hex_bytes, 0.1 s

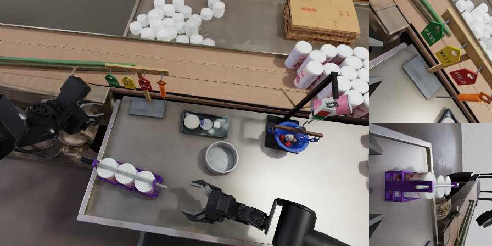R 10 684 64, -88 36 29, 31 -1 95, 78. L -286 565 307, 23 78 58, 72 26 -64, 42. Camera 785, 0 90 43, 100 0 0

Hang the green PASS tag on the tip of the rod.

80080080080080080045088A7BC85687683F6A799E
